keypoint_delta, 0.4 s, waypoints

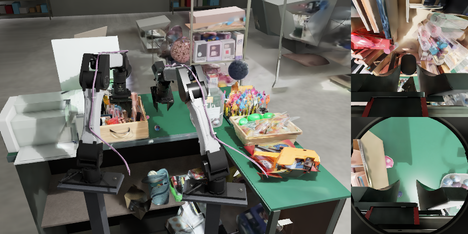R -67 698 1299, -12 83 54, 98 0 22, 50. L -228 672 1245, -6 100 -1, -23 0 97, 46. Camera 771, 0 50 87, 100 0 0

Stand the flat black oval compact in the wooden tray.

R504501476479494494485502502 L506510501511500458489500546
